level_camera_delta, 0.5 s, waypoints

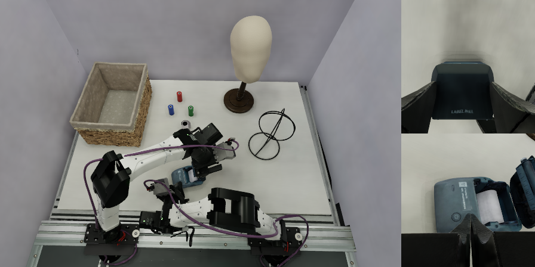R -82 933 320, 5 20 98, 89 -45 5, 0. L 13 894 372, 36 93 7, 21 0 -98, 63. Camera 991, 0 86 51, 100 0 0

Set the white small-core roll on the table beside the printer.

R503529495488500498500 L497499500500499501498
